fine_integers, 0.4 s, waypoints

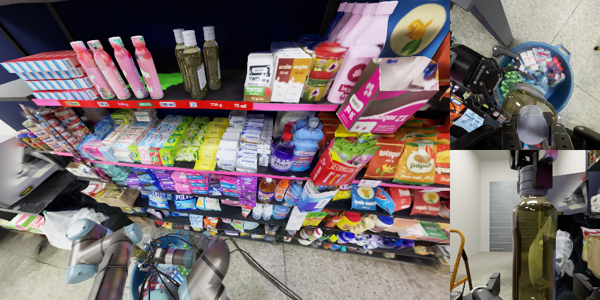R 171 573 803, -6 100 0, 100 6 0, 87. L 168 584 923, 0 0 -100, -53 85 0, 34. Camera 80 -16 1773, 69 16 -70, 15 -99 -8
17105,57332,80275,-11644,-12350,-11593,8709,16775,58390,92262,-8669,30194,0,3383

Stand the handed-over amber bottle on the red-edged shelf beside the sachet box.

17065,57605,80264,-11608,-12392,-11639,2333,16781,58408,92275,-8670,30193,-1,4
